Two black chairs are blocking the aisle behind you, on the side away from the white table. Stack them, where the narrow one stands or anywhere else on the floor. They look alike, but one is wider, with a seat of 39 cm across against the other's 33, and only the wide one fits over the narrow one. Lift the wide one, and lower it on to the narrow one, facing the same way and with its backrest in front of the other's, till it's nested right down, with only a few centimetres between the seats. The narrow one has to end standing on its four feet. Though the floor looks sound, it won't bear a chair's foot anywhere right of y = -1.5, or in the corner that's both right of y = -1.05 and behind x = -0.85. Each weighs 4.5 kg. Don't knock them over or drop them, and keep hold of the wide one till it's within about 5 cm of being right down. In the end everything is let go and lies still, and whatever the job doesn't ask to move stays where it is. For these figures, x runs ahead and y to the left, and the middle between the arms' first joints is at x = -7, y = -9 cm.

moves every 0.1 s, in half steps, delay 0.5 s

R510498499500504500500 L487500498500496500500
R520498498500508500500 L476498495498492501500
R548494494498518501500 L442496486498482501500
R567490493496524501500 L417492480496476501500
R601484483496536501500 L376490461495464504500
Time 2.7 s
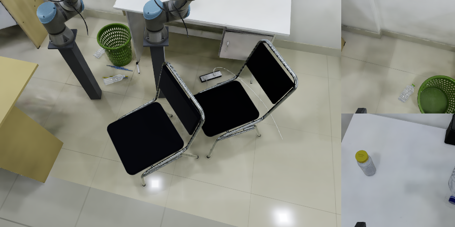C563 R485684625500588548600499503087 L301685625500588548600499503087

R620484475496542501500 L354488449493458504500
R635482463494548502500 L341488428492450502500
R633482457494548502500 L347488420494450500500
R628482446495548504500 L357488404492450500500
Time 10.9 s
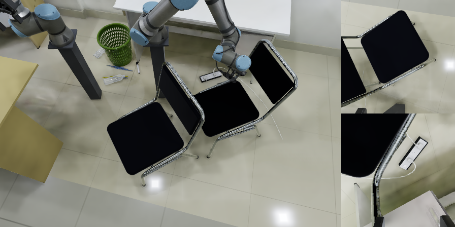C563 R594810480506585552420473554055 L352661420535592484407536498087

R526536532505522474500
R519524524505518476500
R510510512504512484500
R505506509503508489500
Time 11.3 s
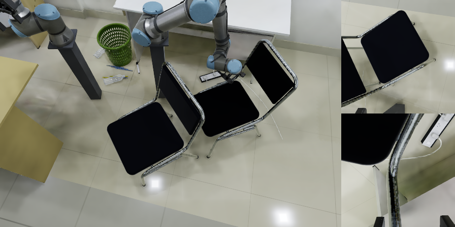C563 R605829492527581552427482566055 L352661420535592484407536498087

R501502504
hold
hold
hold
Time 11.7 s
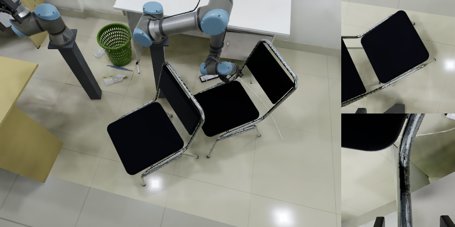C563 R610835498547573550434491575055 L352661420535592484407536498087

hold
R503506503
R509512508
R522524519
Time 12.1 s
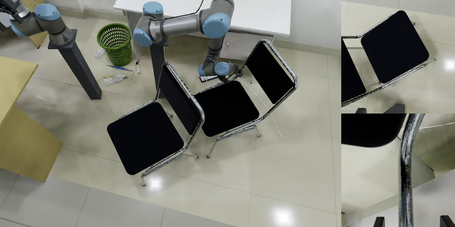C563 R610835498551571549436493577055 L352661420535592484407536498087

R534534525500498500500
R540542530500498500495
R539544528500498500495
R531540528500500500488
R528534525500500500493
R518526520500500500486
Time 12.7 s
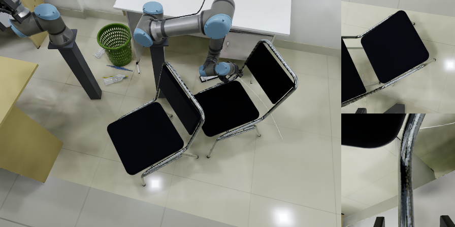C563 R613838501551571549436493576055 L352661420535592484407536498087

R514520513500500500493
R506510507500500500493
R505502503
hold
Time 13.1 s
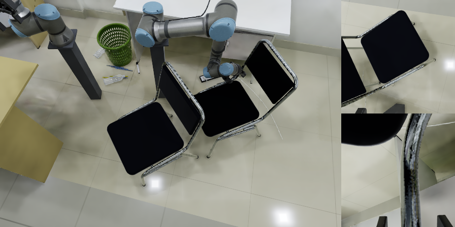C563 R619846506550571550435493576047 L352661420535592484407536498087

hold
R502498499500500500492
R502498499500500500492
R502498499500500500486
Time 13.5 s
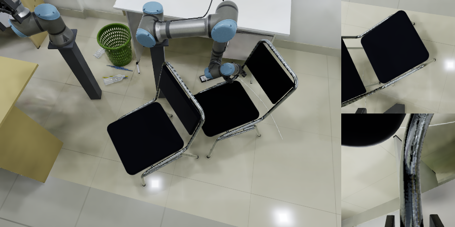C563 R621849508550571550435492576036 L352661420535592484407536498087

R502498499500500500493
R502498499500500500494
hold
hold
hold
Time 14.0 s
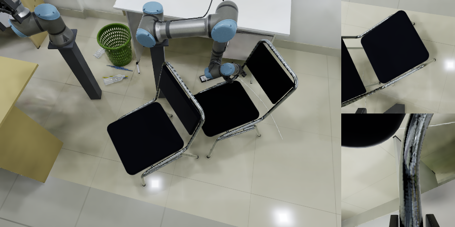C563 R621849508550571550435492576029 L352661420535592484407536498087

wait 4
R500500500500500500477
R500500500500500500477
R500500500500500500477
hold
hold
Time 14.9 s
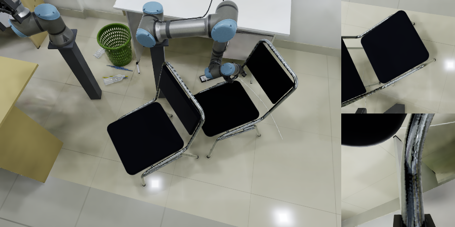C563 R621849508550571550435492576022 L352661420535592484407536498087

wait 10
R501498498
R501498498
R503496495
R504494493
R505492490502500499490
R507490488
R508488485504500499490
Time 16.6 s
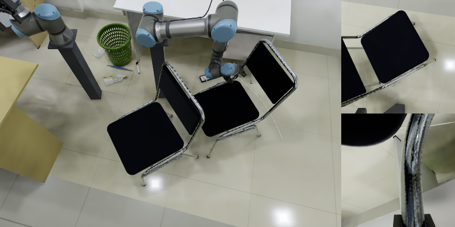C563 R621849508550571550435492576022 L352661420535592484407536498087

R508486485
R504484484502500501490
R500484485502498501490
R492488494
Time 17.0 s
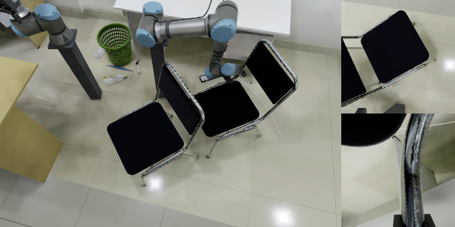C563 R621849508549571550435491576022 L352661420535592484407536498087

R484492503502496499490
R478496509499494498490
R478494509499492498490
R478496509499494498490
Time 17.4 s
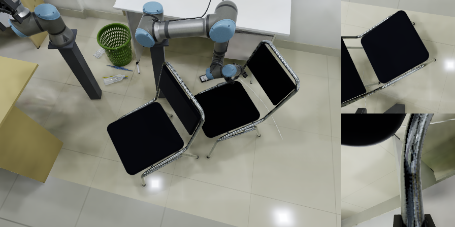C563 R622847506549570552435489575022 L352661420535592484407536498087

R479494506499494498490
R478494509
R478494509499494498490
R478496509499494498490
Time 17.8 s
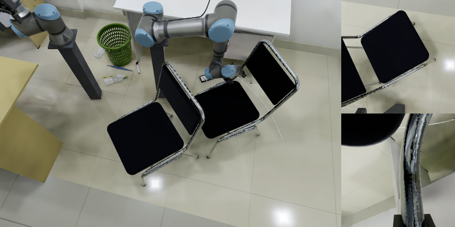C563 R619846505547570554433488574022 L352661420535592484407536498087

R481496508499494498490
R487496504
R488494503500496500490
R488494503
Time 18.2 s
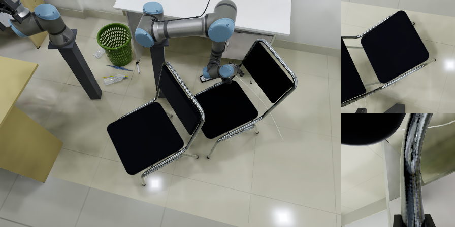C563 R614846507545570556430488571022 L352661420535592484407536498087

R487494504500496500490
R492496502
R492496502501498498490
R492496502
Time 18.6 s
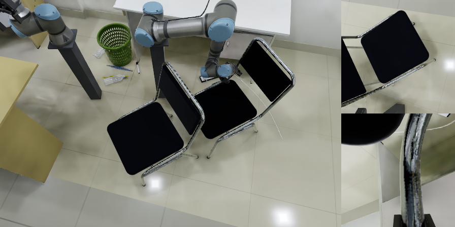C563 R610846509543570557428488569022 L352661420535592484407536498087

R490496503501496498490
R491498505
R491498505
R492498502
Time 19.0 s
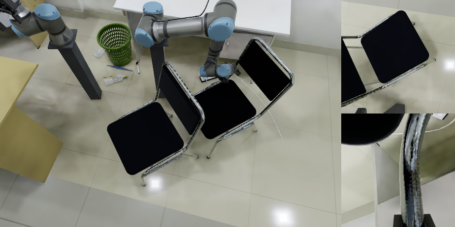C563 R608846510541570558427488567022 L352661420535592484407536498087

R494498502499498498490
R494498502
R494498502
R496498501
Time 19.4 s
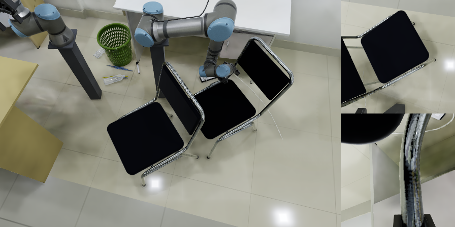C563 R606846510541570559426488566022 L352661420535592484407536498087

R496498501500498500490
R496498501
R496498501
R498496499
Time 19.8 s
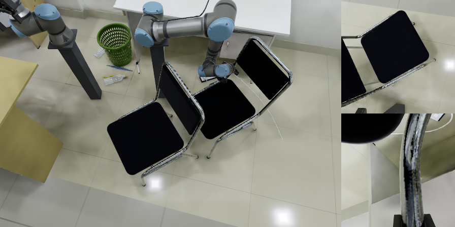C563 R605846511541570559425488565022 L352661420535592484407536498087

R496496499
R496496499499498498490
R496496499
R498496499
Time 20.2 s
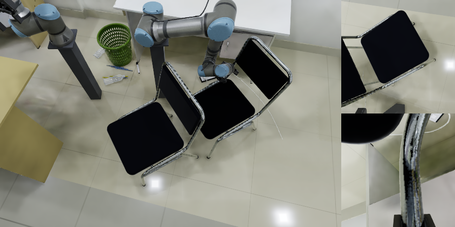C563 R604846511540570560425488564022 L352661420535592484407536498087

R496498499
hold
hold
hold
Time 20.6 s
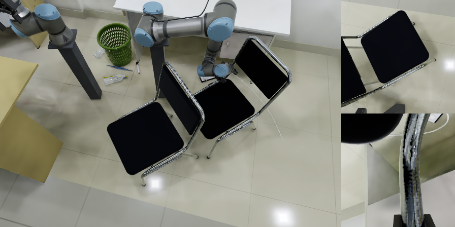C563 R603846511539570560424488564022 L352661420535592484407536498087

hold
hold
hold
hold
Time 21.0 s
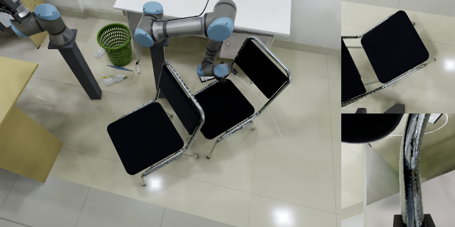C563 R602846511539570560424488564022 L352661420535592484407536498087

R496498501
R494500502500498500490
R488500503
R487500504500496500490
R481498506500494500490
R477498507500494500490
R475498507500494500490
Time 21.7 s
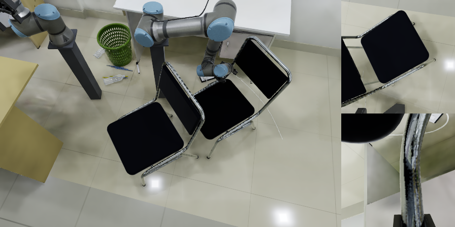C563 R602845511540570560424488564022 L352661420535592484407536498087

R474498505500494500490
R476496505500494500490
R476496505500494500490
R476498505
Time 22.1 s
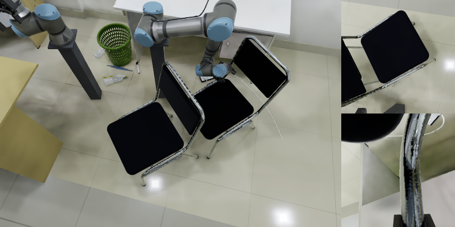C563 R599846512538570561422488562022 L352661420535592484407536498087

R474498505500494500490
R474498505500494500490
R474498505500492500490
R474498505
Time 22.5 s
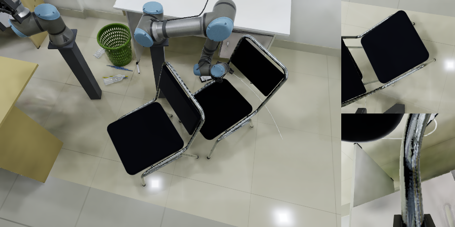C563 R594845513536570562420488559022 L352661420535592484407536498087

R474498505500494500490
R474498505500494500490
R474498505500494500490
R474498503500494500490
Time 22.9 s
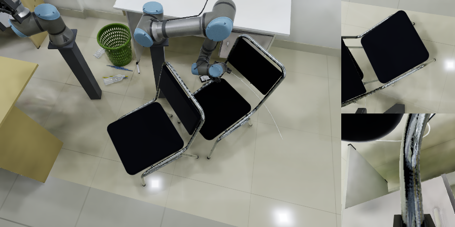C563 R590845514533570563418489556022 L352661420535592484407536498087

R474496503502494499490
R476496503502494499490
R476498503501494502490
R484498503
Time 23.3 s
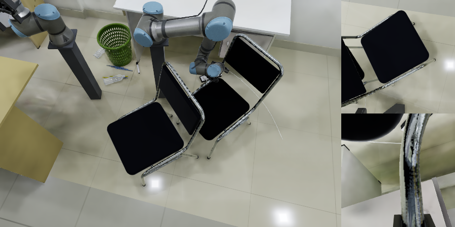C563 R585845515531570564416489553022 L352661420535592484407536498087

R484498503
R484498503500498500490
R482498503
R484500503502496499490
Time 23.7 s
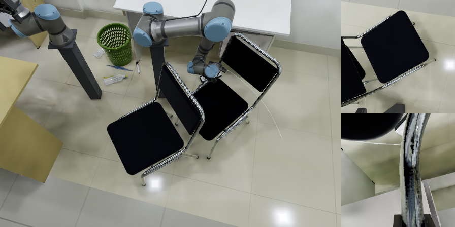C563 R580845515529570566414489550022 L352661420535592484407536498087

R486500502
R484500503500496500490
R487502504
R488502503
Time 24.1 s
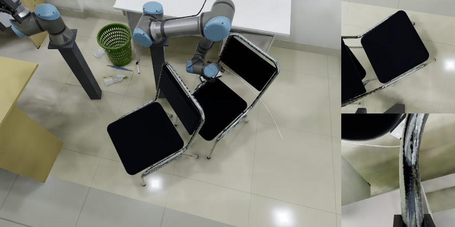C563 R577845515527570566413488548022 L352661420535592484407536498087

R492502502500498500490
R489504505
R489504505
R491504505
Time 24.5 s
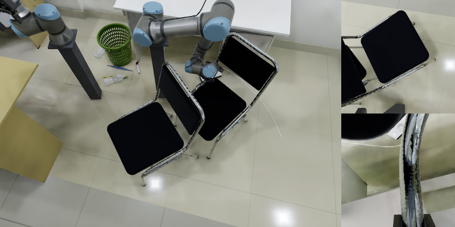C563 R574845516526570567412489546022 L352661420535592484407536498087

R490502503500498500490
R491504505
R491504505
R493504504
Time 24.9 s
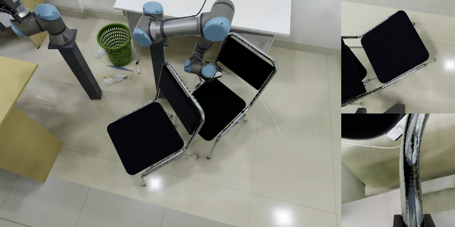C563 R573845516526570567412489545022 L352661420535592484407536498087

R491504505
R493504504
R493504504
R493504504
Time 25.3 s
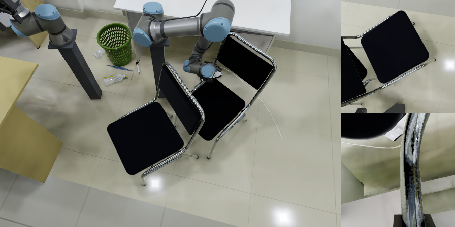C563 R572846516525570567411490545022 L352661420535592484407536498087

R493504504500498500490
R493504504
R492504502
R490504503
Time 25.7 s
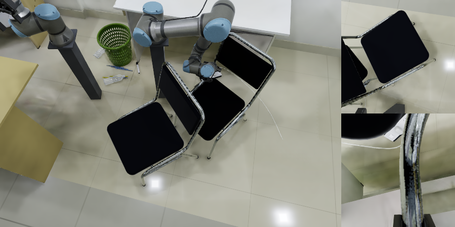C563 R571846517526570567411490545022 L352661420535592484407536498087

R491504505
R493504504
R495504504
R494502502
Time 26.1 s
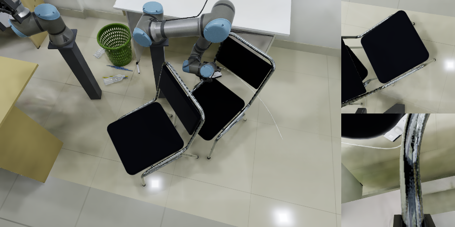C563 R571846517525570567411491544022 L352661420535592484407536498087

R496502501
R496502501
hold
hold
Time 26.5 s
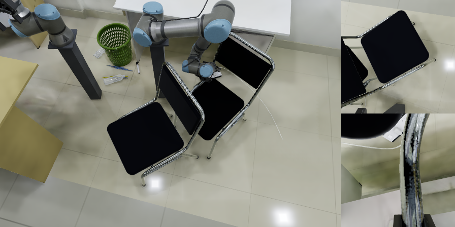C563 R570846517525570567411491544022 L352661420535592484407536498087

hold
R499502502500500500530
R498502501498500501530
R500502500498500501530
R498502499499500502522
R500500500500500500509
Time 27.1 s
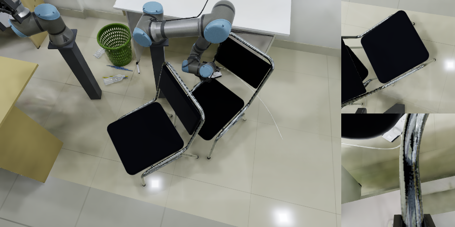C563 R569847517525570567411490544022 L352661420535592484407536498087

hold
hold
hold
hold
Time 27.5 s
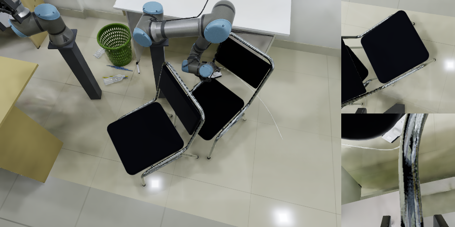C563 R569847518525570567411490544048 L352661420535592484407536498087

hold
hold
hold
hold
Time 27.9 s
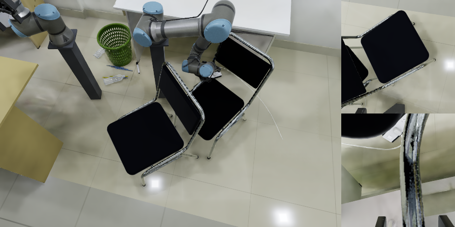C563 R569847518525570567411490544052 L352661420535592484407536498087

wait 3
R499498498 L501512498502500501500
R499496496 L503524495505500503500
R497490490 L508556491511498503500
R498484486 L513580488518498503500
R496476480 L518622482524496503500
R495472476 L519644480528496504500
R494468473 L520662482530494504500
R494468473 L521660486530494504500
R494468471 L518660489528494502500
R493468469 L516662491526494503500
